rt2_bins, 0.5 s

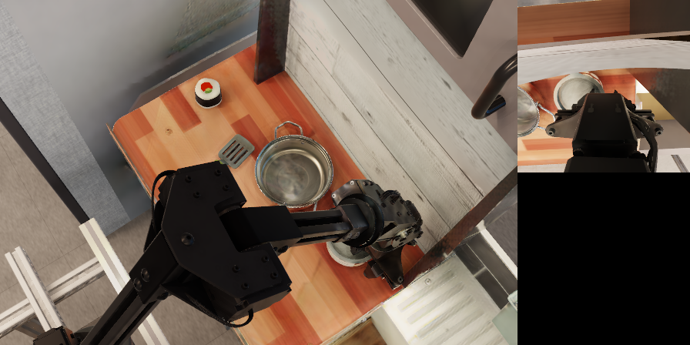R 335 -22 38, 0 0 -100, -5 -100 0, 23. Camera 115 -129 848, 19 31 -93, 85 -52 0

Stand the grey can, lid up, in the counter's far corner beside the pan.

0 124 136 148 129 128 130 48
